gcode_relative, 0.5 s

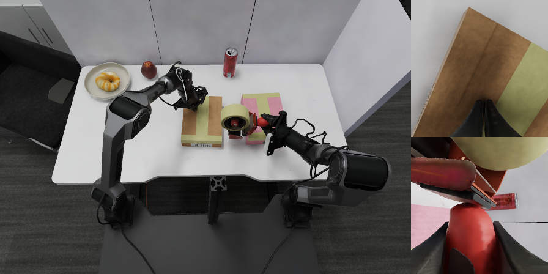R 275 -203 162, 75 56 -35, 44 -3 90, 33. L 391 54 73, 8 -18 -98, 40 -89 20, 0. Camera -187 14 934, 46 -1 -89, 0 -100 1

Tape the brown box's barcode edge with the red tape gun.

T1 G91 G1 X17.1 Y30.3 Z19.8 A9.4 B7.9 C-8.8 S0.0
T2 G91 G1 X7.3 Y11.5 Z38.5 A-1.7 B0.4 C0.9 S0.0
